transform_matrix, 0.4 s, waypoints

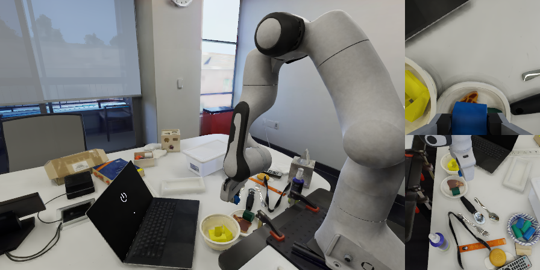R 388 14 117, -2 0 -100, 31 -95 -1, 30. Camera -84 572 651, 74 -58 -34, -61 -79 3
matrix: 0.951 0.310 -0.025 0.388 0.310 -0.951 0.002 0.014 -0.023 -0.009 -1.000 0.117; gripper: 0.030

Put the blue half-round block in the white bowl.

matrix: 0.993 -0.058 -0.100 0.375 -0.059 -0.998 -0.002 0.120 -0.099 0.008 -0.995 0.117; gripper: 0.027
